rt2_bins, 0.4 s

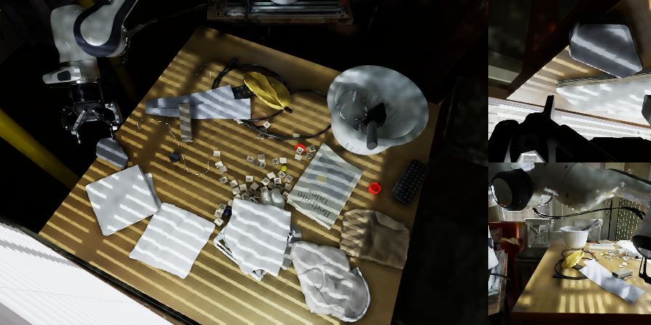R 685 -573 71, 71 9 -70, -14 99 -2, 88. Camera 1143 -170 834, -45 1 -89, 1 100 0

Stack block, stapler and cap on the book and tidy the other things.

0 128 129 120 128 128 127 0
